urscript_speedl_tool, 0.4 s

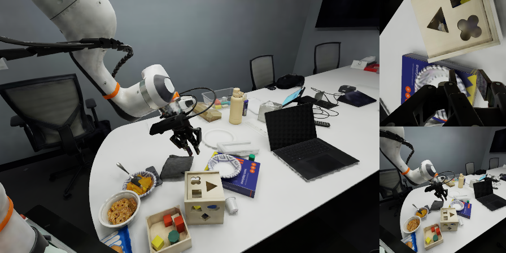R -5 426 515, 38 90 -22, -85 43 30, 32. Camera 646, -3 51 86, 100 5 0

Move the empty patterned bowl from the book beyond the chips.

speedl(in_tool([-0.094, 0.032, 0.059, 0.16, -0.03, 0.09]), a=5)
rq_move(163)
